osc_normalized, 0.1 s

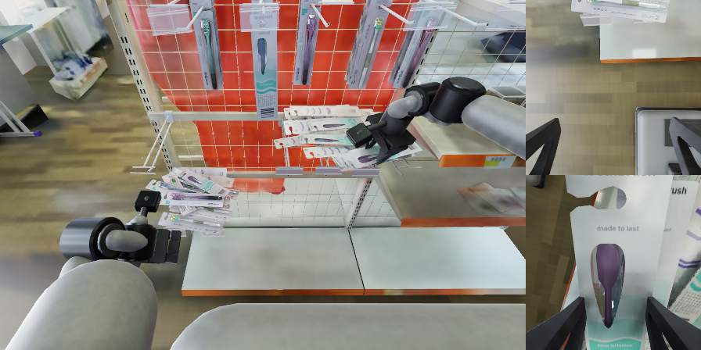R 564 -223 858, 12 8 -99, 92 36 14, 46. L 360 309 755, 44 8 -89, 0 -100 -9, 89. Base. Camera 64 59 1296, 70 0 -72, 0 -100 0

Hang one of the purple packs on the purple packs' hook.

[0.002, -0.008, -0.002, 0.000, 0.001, -0.006, 0.02, 0.000, 0.000, 0.000, 0.000, 0.000, 0.000, -0.98, 0.000, 0.000, 0.000]
